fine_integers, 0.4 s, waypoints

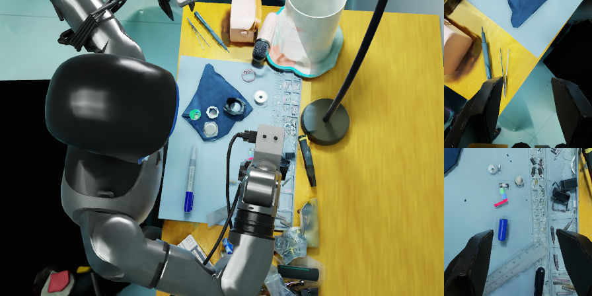R 234 43 77, 5 38 -92, 99 -11 1, 54. L 47 352 139, 20 -29 -94, -83 -56 0, 42. Camera 165 -155 915, -2 27 -96, 100 6 0
23356,4272,7661,-21201,-19039,-4303,5385,4733,35216,13946,25959,-13697,4690,4176

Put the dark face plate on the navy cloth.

21581,-2850,8273,-20681,-20544,-2981,5346,4801,35150,13970,25940,-13608,4713,4234
